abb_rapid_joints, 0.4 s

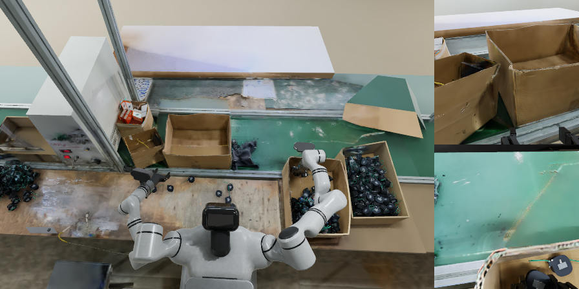R joints 43 77 -104 -49 -119 -74 186, 457 -412 94, 24 -5 -97, -12 -99 3, 36. L joints 2 -121 58 95 126 65 -131, 421 328 111, 77 -21 -60, -28 -96 -2, 66. Camera -152 6 1323, 53 2 -85, 3 -100 0
T_ROB_R: MoveAbsJ [42.5,77.2,-103.8,-48.7,-119.4,-73.8,186.2], vmax, fine, tool0;
T_ROB_R: g_MoveTo 36.2;
T_ROB_L: MoveAbsJ [1.6,-120.9,57.7,94.9,125.8,64.8,-130.7], vmax, fine, tool0;
T_ROB_L: g_MoveTo 65.6;

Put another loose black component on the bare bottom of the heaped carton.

T_ROB_R: MoveAbsJ [44.5,80.5,-104.6,-41.2,-120.0,-69.5,182.8], vmax, fine, tool0;
T_ROB_R: g_MoveTo 0.0;
